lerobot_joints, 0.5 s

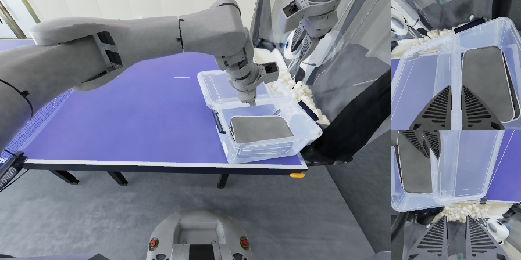R joints 102 -38 -150 -106 28 -33 58, 618 -342 412, 42 -28 -86, 90 23 37, 43. L joints -35 11 84 -95 -59 65 -1, 571 -217 238, 43 -45 -79, -90 -13 -41, 22. Base. Head 0 49. Camera 49 25 650, 66 -1 -75, -1 -100 0
{"right_j1.pos": 102.1, "right_j2.pos": -38.5, "right_j3.pos": -150.1, "right_j4.pos": -106.1, "right_j5.pos": 28.5, "right_j6.pos": -33.4, "right_j7.pos": 57.6, "right_grip.pos": 36, "left_j1.pos": -34.6, "left_j2.pos": 11.3, "left_j3.pos": 84.1, "left_j4.pos": -95.2, "left_j5.pos": -59.5, "left_j6.pos": 65.1, "left_j7.pos": -1.2, "left_grip.pos": 19, "forward.pos": 0.0, "left.pos": 0.0, "turn_left.pos": 0.0, "pan.pos": -0.1, "tilt.pos": 48.5}

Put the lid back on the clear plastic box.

{"right_j1.pos": 102.1, "right_j2.pos": -38.5, "right_j3.pos": -150.1, "right_j4.pos": -106.1, "right_j5.pos": 28.4, "right_j6.pos": -33.4, "right_j7.pos": 57.7, "right_grip.pos": 36, "left_j1.pos": -34.6, "left_j2.pos": 11.3, "left_j3.pos": 84.1, "left_j4.pos": -95.2, "left_j5.pos": -59.5, "left_j6.pos": 65.1, "left_j7.pos": -1.2, "left_grip.pos": 0, "forward.pos": -25.1, "left.pos": -3.1, "turn_left.pos": 0.1, "pan.pos": -0.1, "tilt.pos": 48.5}
